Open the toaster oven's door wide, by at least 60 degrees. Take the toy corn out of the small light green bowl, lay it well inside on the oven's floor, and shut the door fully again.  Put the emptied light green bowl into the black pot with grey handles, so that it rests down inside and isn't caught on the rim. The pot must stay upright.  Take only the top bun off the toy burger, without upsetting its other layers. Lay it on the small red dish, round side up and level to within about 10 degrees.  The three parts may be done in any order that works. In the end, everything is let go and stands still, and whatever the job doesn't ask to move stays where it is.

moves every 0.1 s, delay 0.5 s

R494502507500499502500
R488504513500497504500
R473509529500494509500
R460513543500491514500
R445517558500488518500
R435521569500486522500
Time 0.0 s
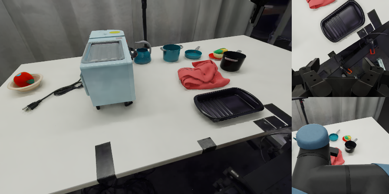C539 R569522331498600504595503468085

R428523576500484524500
R425524580501483525500
R423525582501483526500
R422525583501483526500
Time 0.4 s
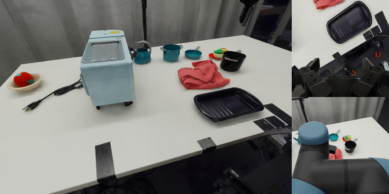C539 R563524339490599504596511473085

R422526583501483527500
R421526583500483527500
R421526583500483527500
R421526583500483526500
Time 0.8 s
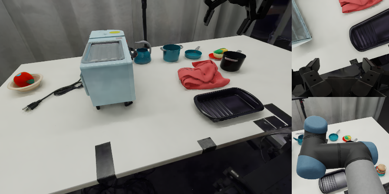C539 R548529355473596502595527484085

R425525579500484525500
R429524574500484524500
R442520560500487520500
R454517548500490516500
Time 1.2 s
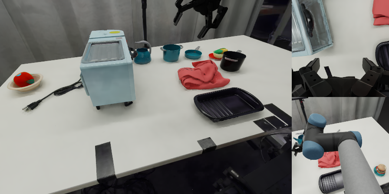C539 R529534375452588497588548497085

R469512531500493510500
R481509518500496506500
R489506509500498503500
R494504503
